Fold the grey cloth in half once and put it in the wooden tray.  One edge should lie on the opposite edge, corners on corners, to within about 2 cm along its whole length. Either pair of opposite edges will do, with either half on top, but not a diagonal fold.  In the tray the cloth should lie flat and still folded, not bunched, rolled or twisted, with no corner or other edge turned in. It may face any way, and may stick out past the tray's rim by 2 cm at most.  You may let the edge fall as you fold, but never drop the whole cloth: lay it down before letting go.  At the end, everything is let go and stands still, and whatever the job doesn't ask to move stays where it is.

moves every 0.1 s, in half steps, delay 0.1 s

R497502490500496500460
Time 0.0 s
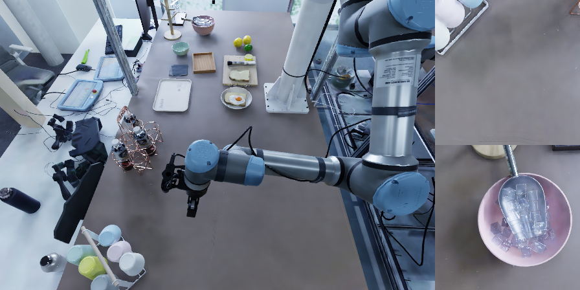C555 R494698723494600496511504599088 L477689325483599504510498599087

R494502481500494500460
R487508453502484502460
R478510426504474504490
R466516385506460503460
R455522354507448505464
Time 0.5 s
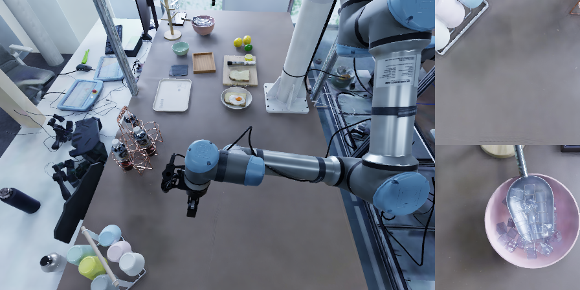C555 R493699718494600497505504600055 L477689325483599504510498599087

R446528323509438505478
R440532301509430507478
R436538287511424507486
R434542280511422507500
R429548276511420507500
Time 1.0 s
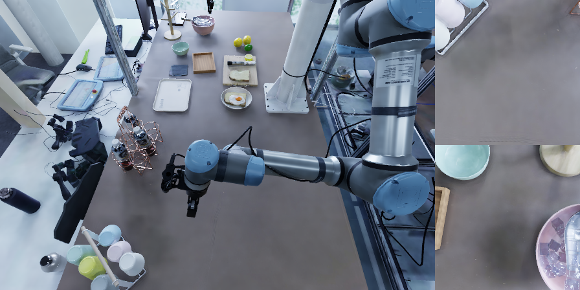C555 R485704693492600499473499596026 L477689325483599504510498599087

R427552276511420507500
R425558278511418507500
R424566281511418507500
R420574285511418507500
R416582289511418507500
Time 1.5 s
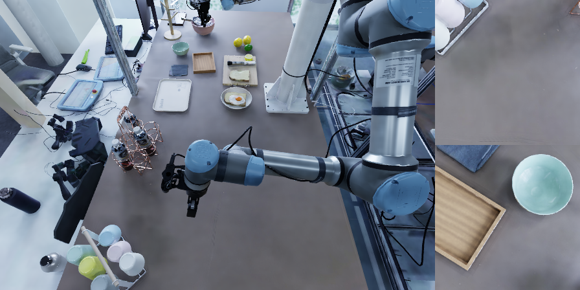C555 R472713657489599501433491574026 L477689325483599504510498599087

R413590294511418507500
R411598298511418507500
R408606304511418507500
R406614308511418507500
R407616320511420507500
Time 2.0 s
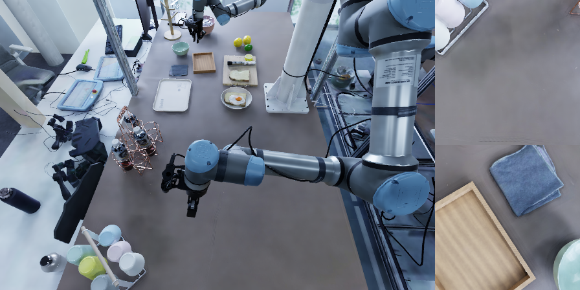C555 R460726630485599501411486543026 L477689325483599504510498599087

R408616328511424507500
R419604351509434507500
R429592371507442505500
R446570401507456505500
R458552426504466504500
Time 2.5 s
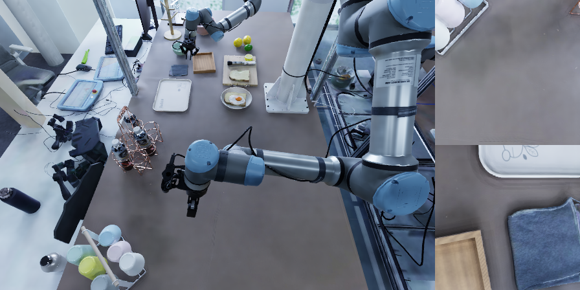C555 R446743604481598500402481504026 L477689325483599504510498599087

R473534452502478502500
R485520471502488502500
R492510483500494500500
R495504490
R497502494
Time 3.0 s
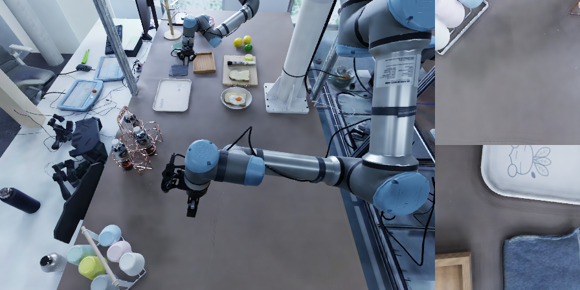C555 R443747599481598499402481495026 L477689325483599504510498599087

R500500496
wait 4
R504510498
R506520495500502500500
R509536491500504500500
R509552491
